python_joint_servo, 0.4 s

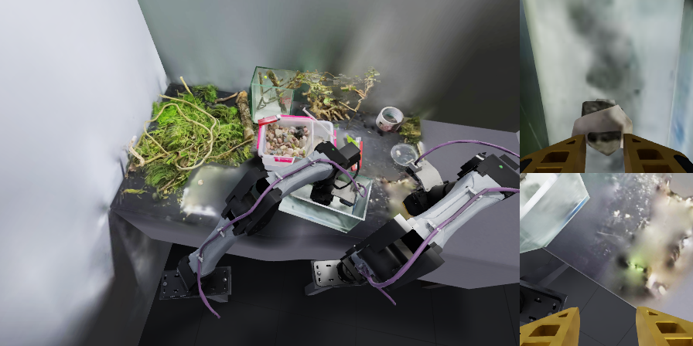R joints -61 75 76 -89 -16 -81, 139 -387 218, 26 9 -96, 35 -94 0, 32. L joints -59 134 117 -68 7 55, 228 -187 70, -6 -14 -99, -91 41 0, 21. Camera -104 45 891, 47 -3 -88, -7 -100 0
right.servo_j([-1.059, 1.304, 1.325, -1.546, -0.276, -1.408])
right.gripper.move(0.032)
left.servo_j([-1.030, 2.337, 2.038, -1.183, 0.126, 0.962])
left.gripper.move(0.021)

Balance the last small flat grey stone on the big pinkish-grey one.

left.servo_j([-1.030, 2.347, 2.056, -1.202, 0.128, 0.962])
left.gripper.move(0.031)
